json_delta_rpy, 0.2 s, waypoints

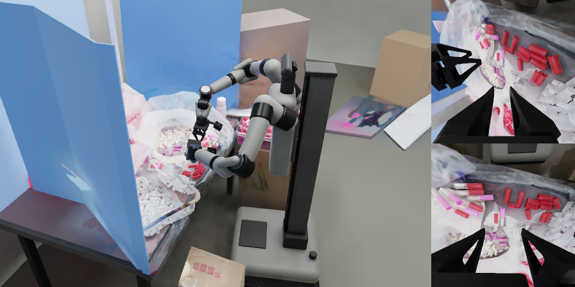R 399 -142 130, 7 0 -100, 4 100 1, 69. L 413 0 136, 21 -73 -66, 0 67 -74, 29. Camera 78 1514 1246, 12 -82 -56, -99 -14 0

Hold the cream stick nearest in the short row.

{"done": true}
